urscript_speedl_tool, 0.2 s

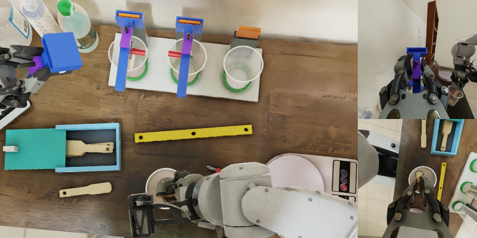R -22 876 -3, -51 86 2, -12 -10 99, 4. L -201 648 193, 88 -37 31, 33 0 -94, 19. Camera 1007, 0 99 16, 100 0 0

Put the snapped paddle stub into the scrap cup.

speedl(in_tool([0.000, 0.000, 0.000, 0.01, 0.00, 0.01]), a=5) # right
rq_move(217) # right
speedl(in_tool([0.000, 0.000, 0.000, 0.00, 0.00, 0.00]), a=5) # left
rq_move(255) # left
